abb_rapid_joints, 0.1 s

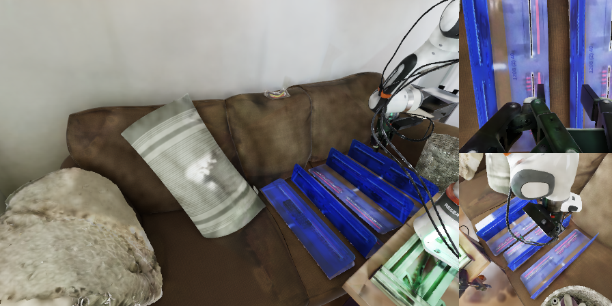R joints -33 39 -10 -117 -5 149 -28, 382 -397 282, -20 -4 -98, 16 99 -7, 44. Camera 2 738 883, 68 -44 -59, -51 -86 5
MoveAbsJ [-32.9,38.8,-9.9,-116.9,-4.7,148.8,-27.7], vmax, fine, tool0;
g_MoveTo 43.6;

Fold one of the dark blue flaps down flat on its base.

MoveAbsJ [-29.5,45.5,-9.9,-109.5,-5.6,142.4,-24.5], vmax, fine, tool0;
g_MoveTo 43.5;
